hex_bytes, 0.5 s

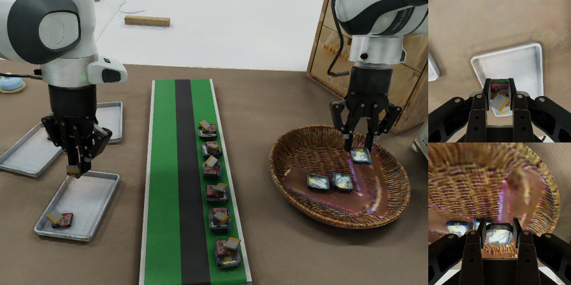R 317 448 516, -1 92 -40, 100 -1 -5, 38. L -242 455 450, -9 98 -20, 93 1 -36, 25. Camera 516, 2 66 75, 100 -3 0

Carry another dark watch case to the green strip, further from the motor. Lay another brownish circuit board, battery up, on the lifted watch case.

86A4A16CB9AC80ABA3FFE8C78655496FC7F53BEFFE
